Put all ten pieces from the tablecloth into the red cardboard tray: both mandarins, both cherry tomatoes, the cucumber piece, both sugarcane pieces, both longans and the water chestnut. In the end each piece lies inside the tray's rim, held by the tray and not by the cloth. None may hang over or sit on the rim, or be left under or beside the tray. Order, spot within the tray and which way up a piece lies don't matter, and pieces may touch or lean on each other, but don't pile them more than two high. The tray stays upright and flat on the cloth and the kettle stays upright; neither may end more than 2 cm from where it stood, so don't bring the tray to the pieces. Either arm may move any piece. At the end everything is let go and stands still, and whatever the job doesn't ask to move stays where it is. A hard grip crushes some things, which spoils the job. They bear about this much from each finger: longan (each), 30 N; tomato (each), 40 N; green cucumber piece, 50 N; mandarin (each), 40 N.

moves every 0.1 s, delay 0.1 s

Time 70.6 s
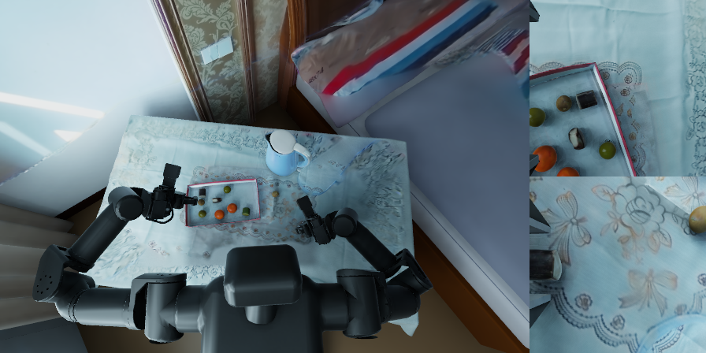C570 R546800301489597523590500543058e610732242 L422764324510592538597499476107e373698241

R500506502
R500505501500500500493
R500504501500500500493
R499503500499500500486
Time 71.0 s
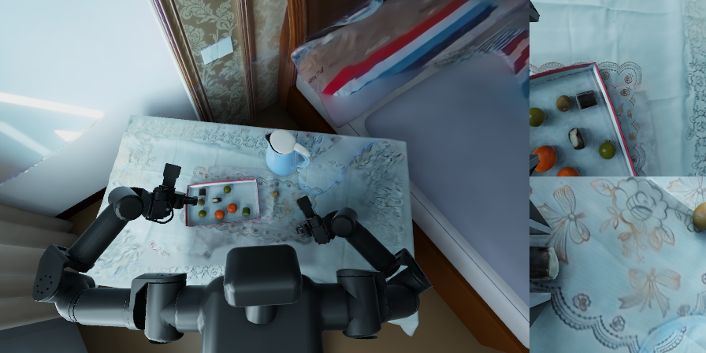C570 R546802302489597523590500543055e609732243 L422764324510592538597499476107e373698241

R499501500499500500486
R500500500500500500486
R500501500500500500486
R500501500500500500486
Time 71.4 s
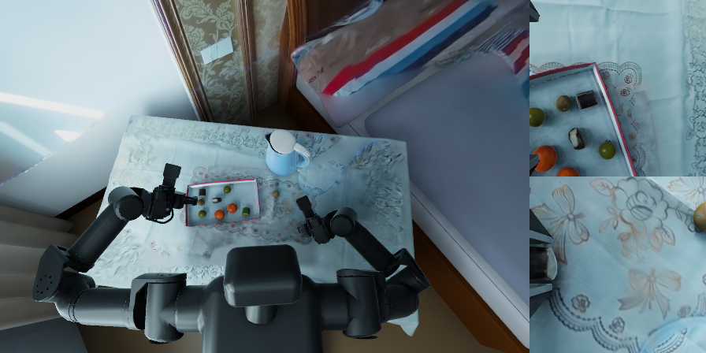C570 R546802302489597522590500543037e609732243 L422764324510592538597499476107e373698241

R500500500500500500486
R500500500500500500486
R500500500500500500493
R485484509500496500493
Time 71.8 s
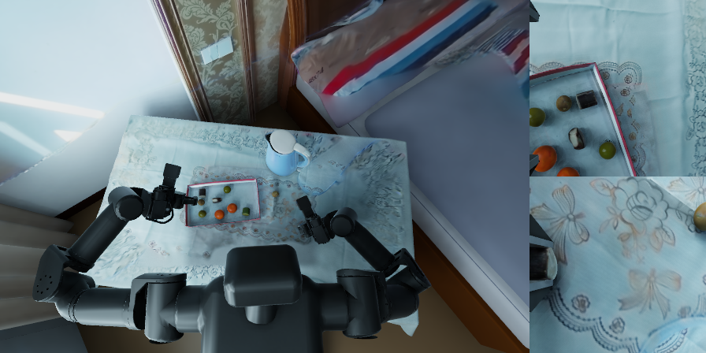C570 R546802302489597522590500543031e608732244 L422764324510592538597499476107e373698241

R469467518500492500493
R461460527502486501490
R464462526502482500490e489489559
R467467525502481500490e491480560
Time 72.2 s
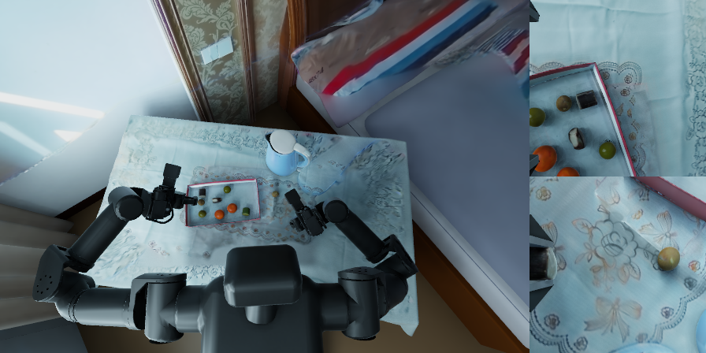C570 R533791307486597519583501556031e602734256 L422764324510592538597499476107e373698241

R471471525502480499490
R470482522501481500490
R469490522501482500490
R469499520501482500490e477483538
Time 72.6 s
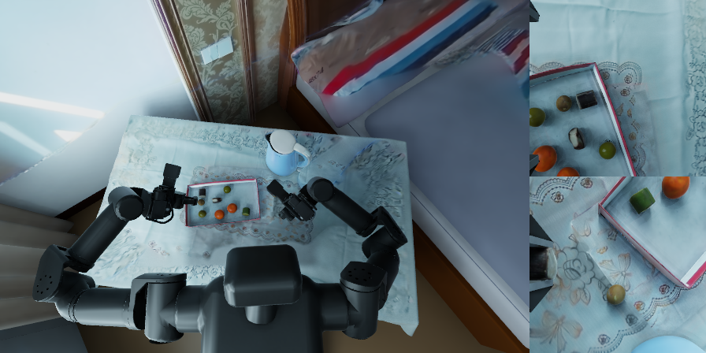C570 R521782315481597515564501577031e594728276 L422764324510592538597499476107e373698241

R468502520501482500490e483474539
R471503521502482499490
R469504520501482499490
R469505517501483500490e481468532
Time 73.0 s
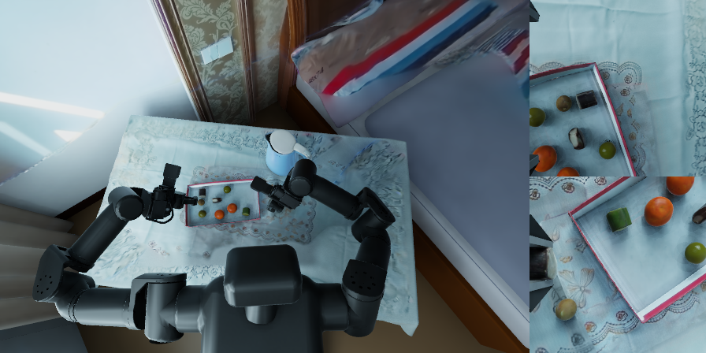C570 R508784322477597510542501591031e584721290 L422764324510592538597499476107e373698241

R469505518501483500490e482461533
R475507520502483498490
R473507520502484498490
R473509519501486499490
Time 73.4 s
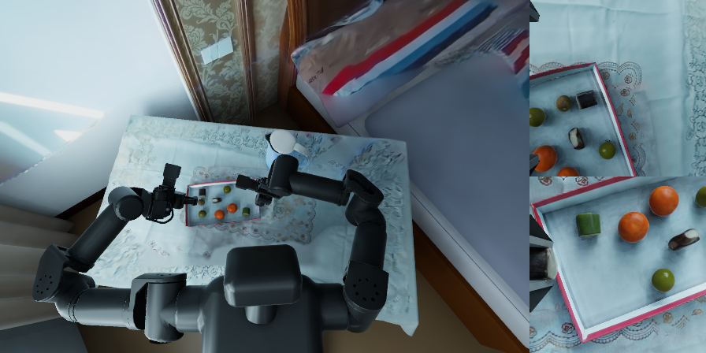C570 R494787328475597504519501598031e575709300 L422764324510592538597499476107e373698241

R475510518501488499490
R486507512501493499490
R491511507501495499490
R493516506500495499490
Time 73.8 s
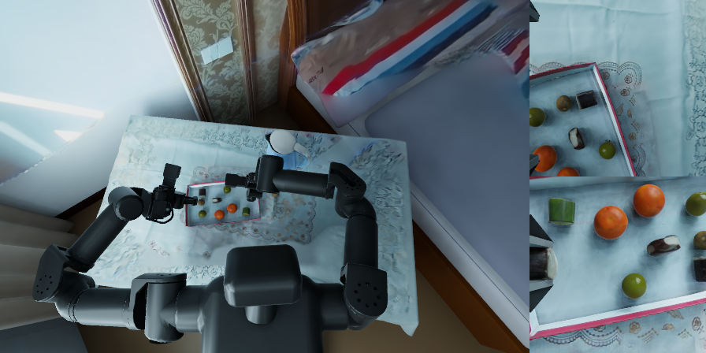C570 R485790333475597501505500600031e565704305 L422764324510592538597499476107e373698241

R492516503500495499490
R495511503500496500490
R498509502
R500509502
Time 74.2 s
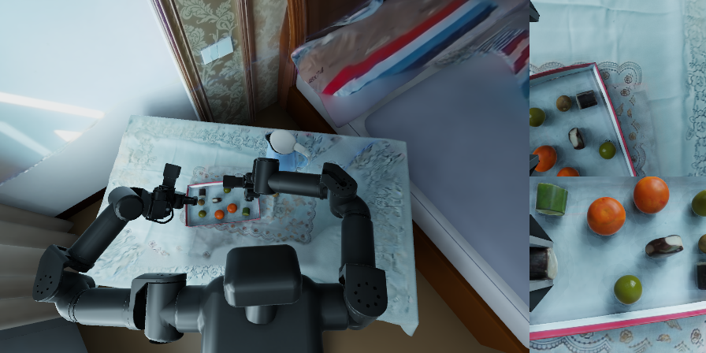C570 R483796335475597499499500600031e561704305 L422764324510592538597499476107e373698241

R499508500
R499508498
R499508499
R499508499
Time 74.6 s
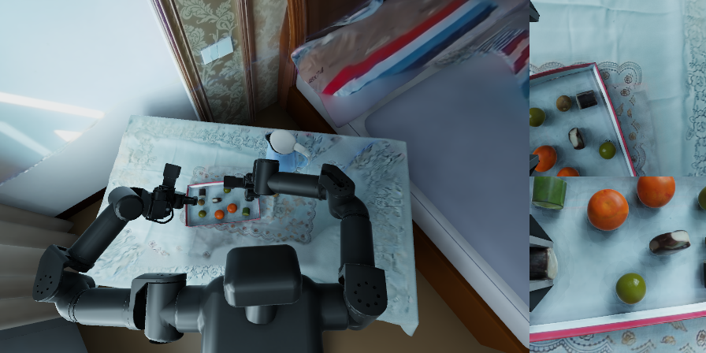C570 R483799335475597500498500600031e560706304 L422764324510592538597499476107e373698241

R499506499500500500514
R499504499500500500513e499508496
R499502500500500500510e500507497
R498501498
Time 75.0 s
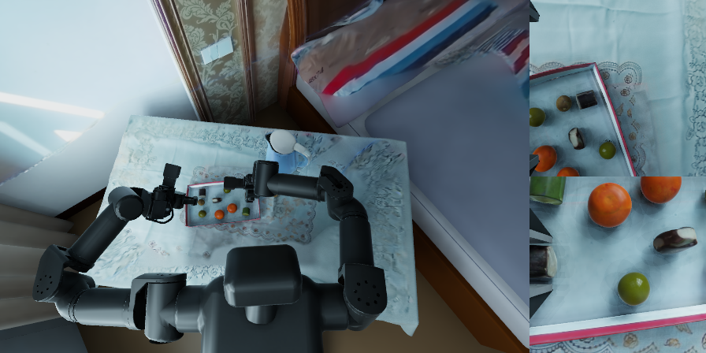C570 R483801335475597500498500600041e560708304 L422764324510592538597499476107e373698241

hold
hold
R508478499500505499500
R516456499500511497500
R522459504501515497511
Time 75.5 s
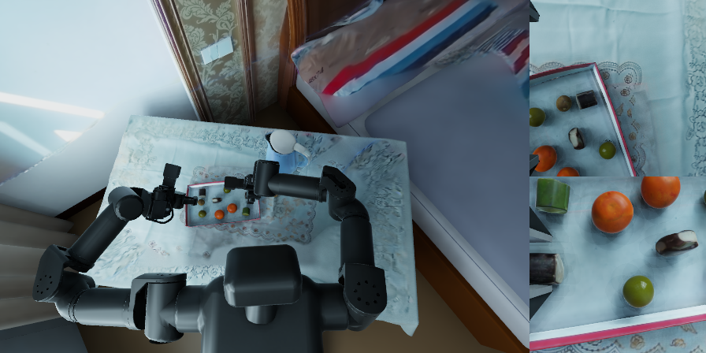C570 R486797334478597500504501600042e562708303 L422764324510592538597499476107e373698241

R525475504500518497511
R530493500498519497507
R529499500498519498500
R529504500498519497500
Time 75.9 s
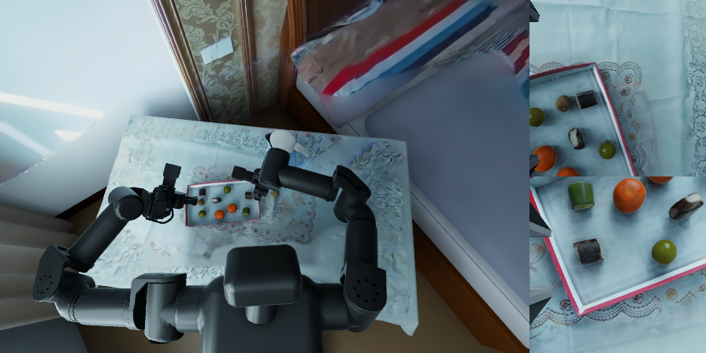C570 R497788336484599506529499596052e568709302 L422764324510592538597499476107e373698241

R525507499498517498500e508515490
R518507498498513499500e508506495
R518506502499509498500
R514505501499507499500
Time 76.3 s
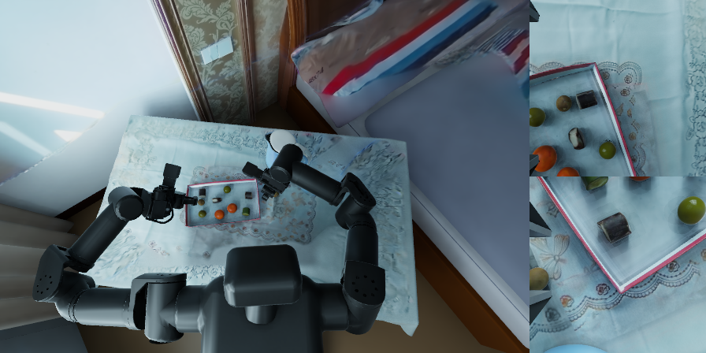C570 R506790336489599507549499587052e571715298 L422764324510592538597499476107e373698241

R512506500499506499500
R510505500499505499500e507495501
R509504500499504499500e508490504
R512503504500503498500
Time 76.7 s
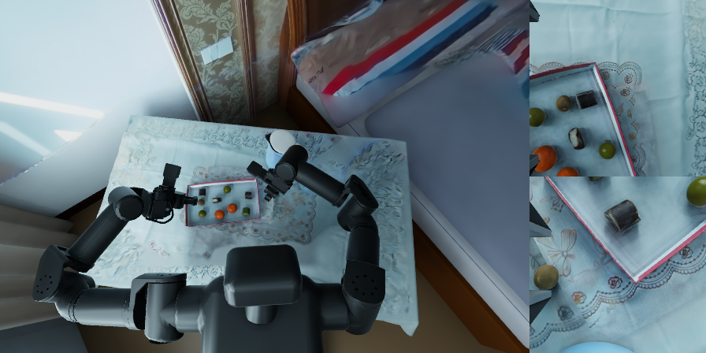C570 R511792336490599506556501583052e573716297 L422764324510592538597499476107e373698241

R509503502500503499500
R507503501500503499500
R507503500500503500500e507490503
R504501500e507489504
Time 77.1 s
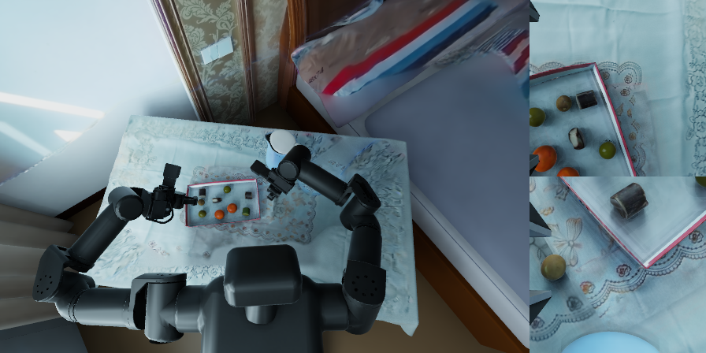C570 R512793336490599505559502581052e575715298 L422764324510592538597499476107e373698241

R507500504
R501499502
hold
hold
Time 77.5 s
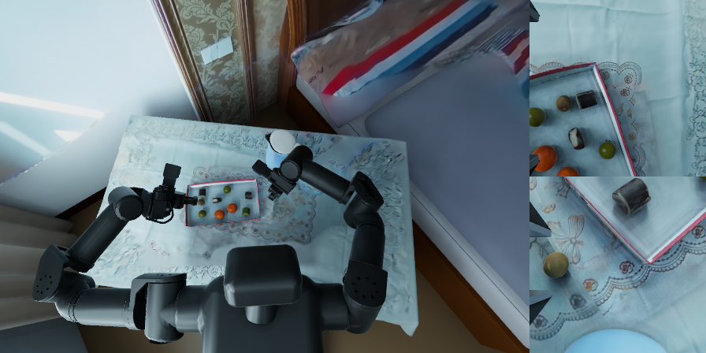C570 R514793337492599506559500580052e576713298 L422764324510592538597499476107e373698241

R499507501
R498514501
R499515500
R499513499e497493505
R499510500e498491506
